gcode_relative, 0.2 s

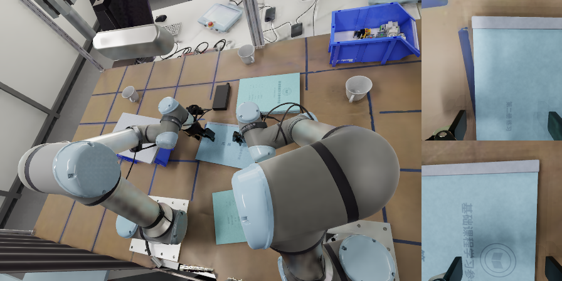R 389 -15 22, 2 15 -99, -15 -98 -16, 88. L 425 209 20, -2 -16 -99, -16 -97 16, 87. Camera 4 -215 927, 39 37 -84, 15 -93 -34

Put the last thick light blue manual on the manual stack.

T1 G91 G1 X0.3 Y1.1 Z-2.2
T2 G91 G1 X-0.1 Y-1.1 Z-2.3
